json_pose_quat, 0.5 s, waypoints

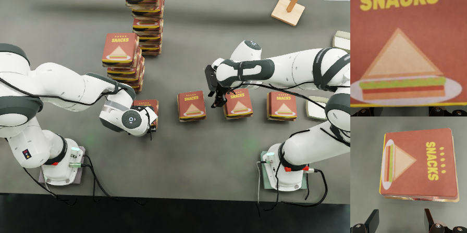R 247 -182 128, -27 32 -91, 96 16 -23, 64. L 114 147 38, 16 0 -99, 2 -100 0, 60. Camera -222 -20 1242, 33 1 -94, 3 -100 0
{"right": {"position": [0.247, -0.182, 0.128], "rotation": [0.212, -0.648, -0.731, -0.029], "gripper": 0.064}, "left": {"position": [0.114, 0.147, 0.038], "rotation": [0.002, 0.997, 0.009, 0.082], "gripper": 0.060}}

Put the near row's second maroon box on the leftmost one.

{"right": {"position": [0.248, -0.181, 0.129]}, "left": {"position": [0.107, 0.148, 0.049], "rotation": [0.001, 0.997, 0.009, 0.080]}}
